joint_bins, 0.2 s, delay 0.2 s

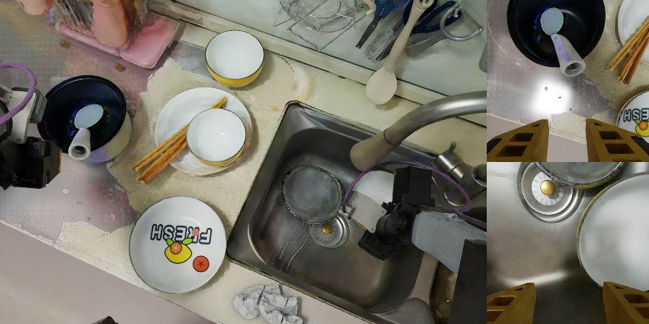R joints -6 98 34 -17 -2 -65, 255 -251 -51, 15 2 -99, 85 -52 12, 46. L joints 27 78 80 -70 12 27, 278 336 225, 41 -2 -91, -4 -100 1, 24. Camera 69 22 809, 35 1 -94, 6 -100 1

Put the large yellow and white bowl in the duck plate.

127 133 129 132 127 127 124 128 128 128 128 128 128 70
